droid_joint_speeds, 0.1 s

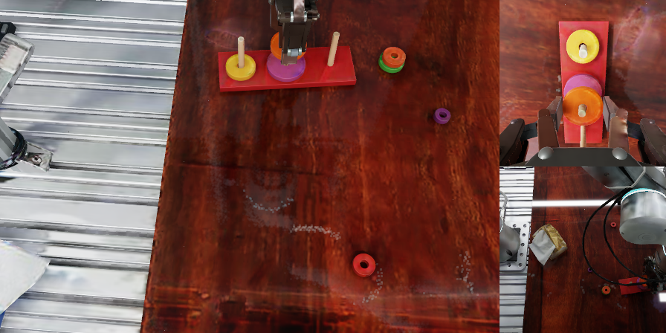R joints -5 -32 -1 108 0 49 -14, 580 -168 62, -1 0 -100, 15 -99 0, 45. Camera 595 264 557, 3 -45 -89, -100 -8 1

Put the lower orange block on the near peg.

[-0.01, 0.15, 0.00, -0.03, -0.01, -0.18, 0.00, 0.95]
